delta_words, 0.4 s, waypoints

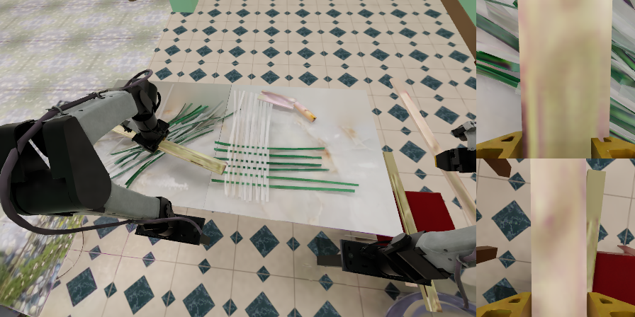R 596 557 272, -1 89 45, 100 -1 4, 29. L -323 535 361, -25 96 12, 44 0 90, 32. Camera 619, -6 88 48, 100 7 0

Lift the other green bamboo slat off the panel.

R right 91 down 118 near 28 tipaway 1 cw 6 tipleft 1 close 29 L right 0 close 32
